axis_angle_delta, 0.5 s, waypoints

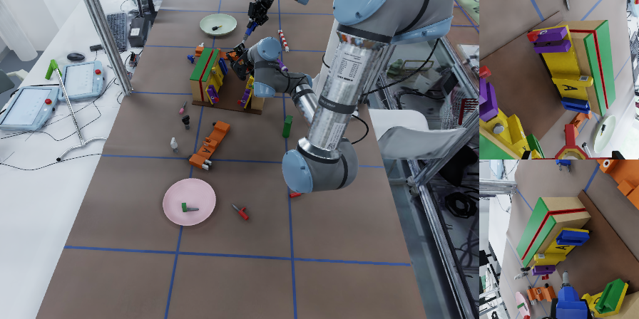R 378 -227 239, 46 61 -64, -58 -34 -74, 26. L 409 40 228, 31 -65 -69, 61 -42 67, 83. Camera 377 1112 1026, 3 -58 -82, -100 -4 0

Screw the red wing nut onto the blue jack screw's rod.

right position: 0.1 0.0 0.0; rotation: -0.46 -0.62 0.64 37.4; gripper: 0.0
left position: 0.8 -3.6 1.3; rotation: -0.81 0.56 -0.17 13.8; gripper: 4.4
